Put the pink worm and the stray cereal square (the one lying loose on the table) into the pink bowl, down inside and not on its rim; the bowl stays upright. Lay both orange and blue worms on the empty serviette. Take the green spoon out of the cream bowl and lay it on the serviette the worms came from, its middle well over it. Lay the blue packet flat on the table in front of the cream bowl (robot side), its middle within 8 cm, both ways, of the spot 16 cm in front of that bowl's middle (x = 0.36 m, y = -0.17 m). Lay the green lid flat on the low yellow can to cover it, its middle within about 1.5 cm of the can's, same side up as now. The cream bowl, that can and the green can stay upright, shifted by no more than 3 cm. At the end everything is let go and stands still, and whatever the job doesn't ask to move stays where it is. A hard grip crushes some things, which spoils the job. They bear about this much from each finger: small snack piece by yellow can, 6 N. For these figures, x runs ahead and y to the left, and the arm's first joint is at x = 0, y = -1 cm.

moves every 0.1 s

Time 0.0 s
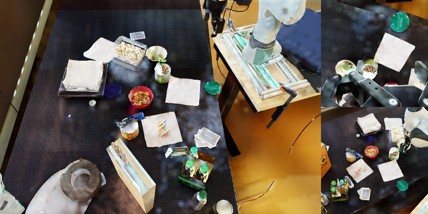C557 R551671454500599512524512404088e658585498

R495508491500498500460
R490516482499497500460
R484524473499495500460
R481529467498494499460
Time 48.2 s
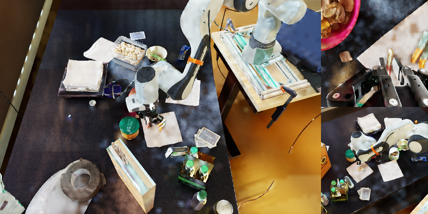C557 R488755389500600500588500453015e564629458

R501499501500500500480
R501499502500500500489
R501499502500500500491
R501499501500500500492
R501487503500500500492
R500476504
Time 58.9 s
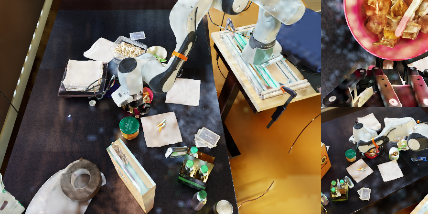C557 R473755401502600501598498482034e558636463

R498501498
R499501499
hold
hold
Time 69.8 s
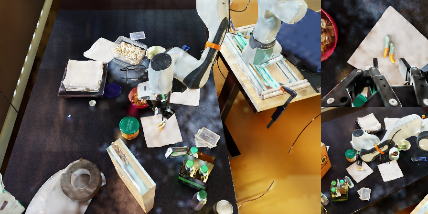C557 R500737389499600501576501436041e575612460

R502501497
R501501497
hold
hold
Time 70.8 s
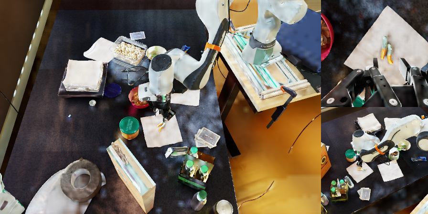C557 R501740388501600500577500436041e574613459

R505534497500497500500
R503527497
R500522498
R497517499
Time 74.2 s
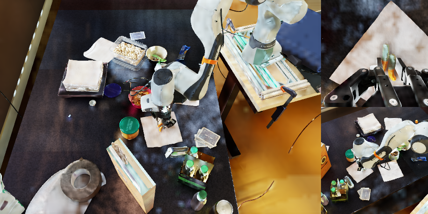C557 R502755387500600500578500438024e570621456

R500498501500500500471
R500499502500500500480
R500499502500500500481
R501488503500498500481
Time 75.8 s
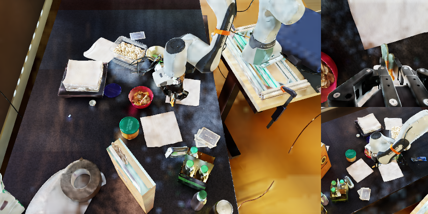C557 R517742415502600502591499458018e581600473

R527498542497489502490
R526500542498488502490
R525501541498488502490
R523504538497489503490
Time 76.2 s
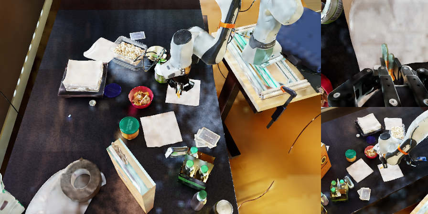C557 R524744428503600502594498467018e586595478

R521506533497490503490
R515504523497492503490
R511506517498493502490
R507507513498493503490
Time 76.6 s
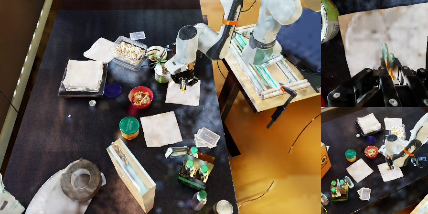C557 R530746436503600502596498473018e587594480

R505508510497494503490
R502510507497495503490
R500510505497496502490
R497511502498497502490
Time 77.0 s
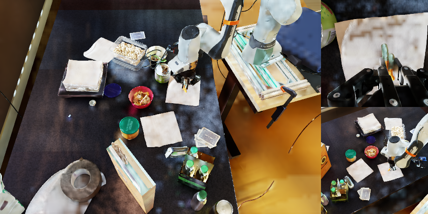C557 R532749439502600502597498477018e587594481

R496511499497497502490
R495513498497498502490
R495514497497498502490
R495513497498498502490
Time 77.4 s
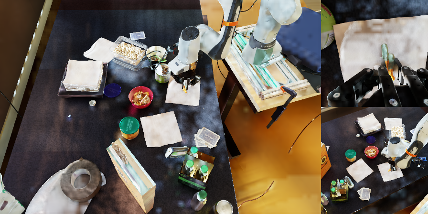C557 R532751440502600502597498478018e586595481

R495511496498499502490
R495509494498499502490
R494506493498499502490
R493505493498499502490
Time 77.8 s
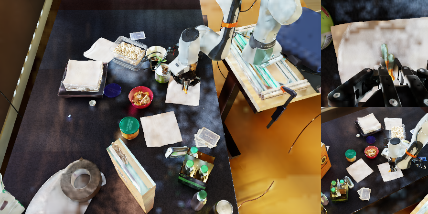C557 R532752440503600502598498479018e584595481

R493504494498500503490
R493504494498500503490
R494504495
R497503496
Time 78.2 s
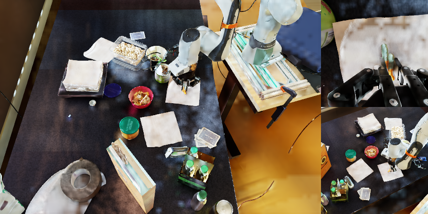C557 R531753439501600501598500479018e584596480

R497502498
R498501499
hold
hold
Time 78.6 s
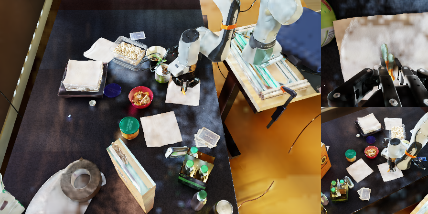C557 R530754439500600500598500479018e583597480

hold
hold
R501499500500500500518
R501499500500500500518
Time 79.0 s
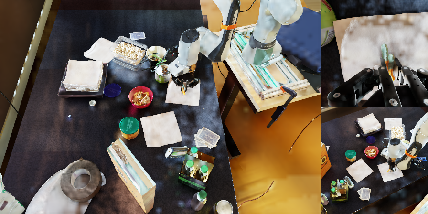C557 R530754439500600500598500479021e583596480

R501487500499499500518
R501476501499499499511
R500463502497496499500
R500452507496493499500
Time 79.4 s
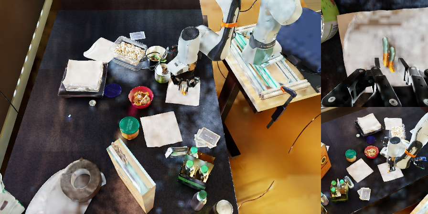C557 R529749437500600498598500480036e586595481

R499447515495491499500
R500447522495490499500
R499452529495490498500
R498457533496489498500
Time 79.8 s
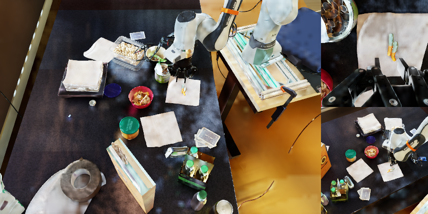C557 R525736441500600491599499487036e595589487

R495464536495489498500
R493469537495489498500
R490475538494489498500
R488478537493488498500
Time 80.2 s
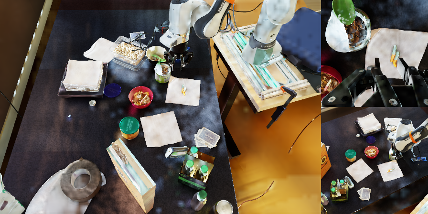C557 R520728452501599487600498496036e601586490

R485482536492488498500
R483485535492488498500
R481489535492489498500
R480492535491489498500
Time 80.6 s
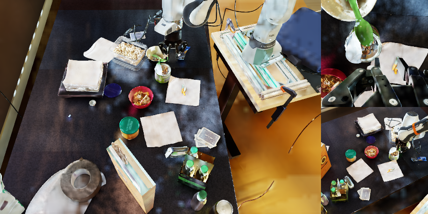C557 R514724464503598482600498506036e601586493

R479496533491489498500
R478500532490489497500
R476503531489489497500
R475505530489489497500
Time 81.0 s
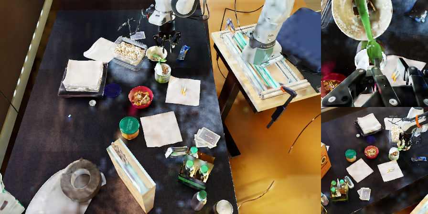C557 R509723475505598479599498514036e598587497

R475506530489489498500
R476506527489489498500
R482505519490491498500
R484504515491492498500
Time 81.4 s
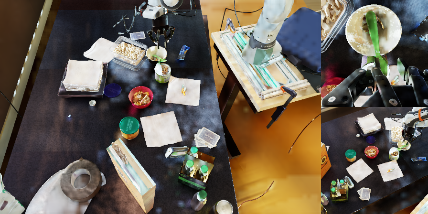C557 R502725485508596473597498522036e591591504

R487503511492492499500
R488502510493493499500
R490501509494493499500
R493501508494494499500
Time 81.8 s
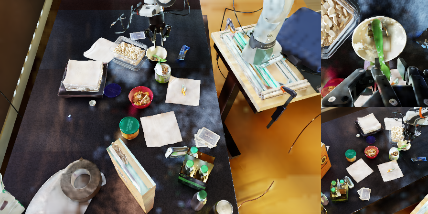C557 R498727490510594469596499527036e587595507

R494501507495494499500
R495501507495495499500
R496500507496495499500
R496500507495495499500
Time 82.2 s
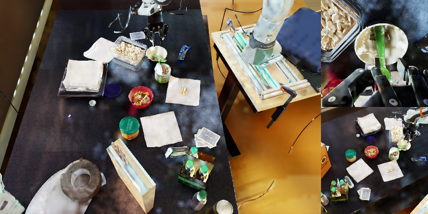C557 R496728492511594467596499529036e585596509

R497499505496495499500
R498499503496495499500
R500498500496496499500
R501498499497496499500
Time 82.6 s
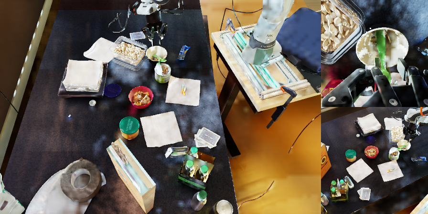C557 R495728494511594467595499530036e584597510

R502498499497497499500
R502497499497497499500
R501498499497497500500
R500498499
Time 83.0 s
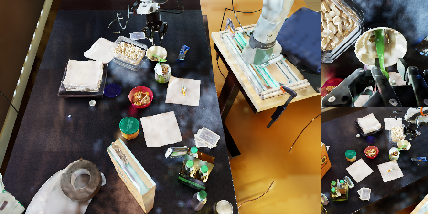C557 R496728494513593466594499533036e584598511

R500499498
R500499496
R500499496
R500499496
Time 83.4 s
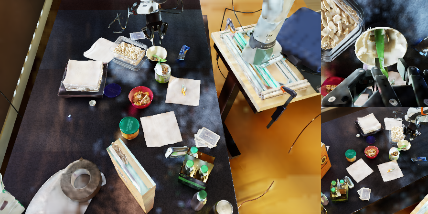C557 R496728494513593465594500534036e584598511

R500499498
hold
hold
hold
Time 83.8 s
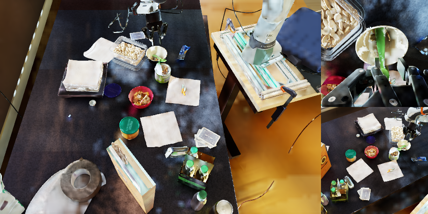C557 R496728493513593464594500533036e584598511

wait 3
R499510495500496500500
R497520490500492500500
R497529486501490500500
R496533487501489500500
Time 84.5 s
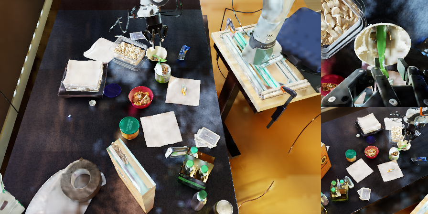C557 R497730491515592463593500538036e582599512

R495528491502492500500
R494525494502495501500
R494522497503497501500
R495519499503498502500
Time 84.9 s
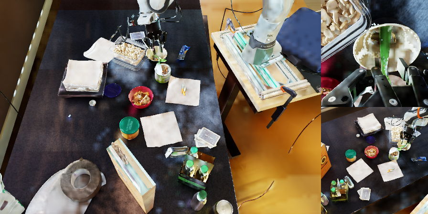C557 R497738487518591463590500543036e578603513

R496517499503498502500
R496516499503499502500
R497515499504499501500
R498512500504499501500
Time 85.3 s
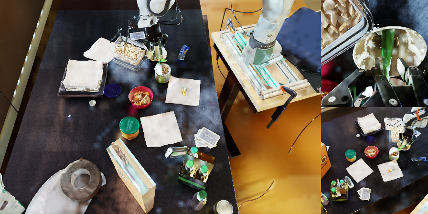C557 R497741486518591463590500544036e576605513

R498511501504499501500
R497510501504499501500
R497510502504499502500
R497510502504499502500
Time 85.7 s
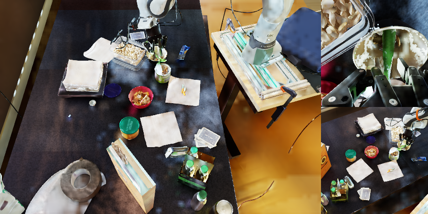C557 R497742486518591463590500544036e575606513

R498509502504499501500
R499509502504499501500
R498508503504499501500
R498507503504499501500
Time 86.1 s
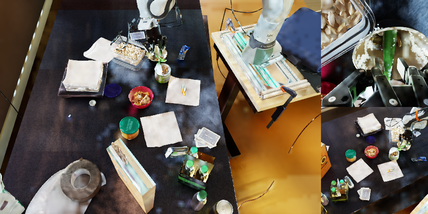C557 R497743485518591463590500544036e575606513

R498506504504499501500
R497506504504500501500
R498505503503500501500
R499504502
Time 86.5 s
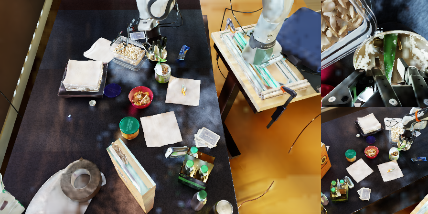C557 R497744486517592465589500545036e574606513

R500502501
hold
hold
hold
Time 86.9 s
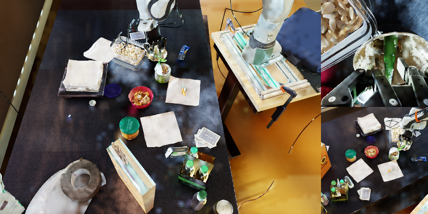C557 R496745486517592466589500545036e574606513

hold
R501499500500500500464
R501499500500500500464
R501499500500500500467
